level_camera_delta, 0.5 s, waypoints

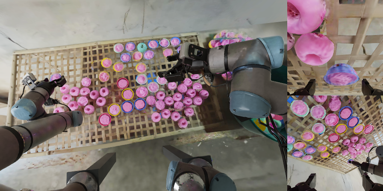R 94 475 234, -72 66 20, -47 -26 -85, 87. L -485 761 290, -10 68 72, -99 2 -16, 86. Camera 800, 4 97 24, 100 -4 0

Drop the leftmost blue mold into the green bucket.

R500500500 L496519506500501501459
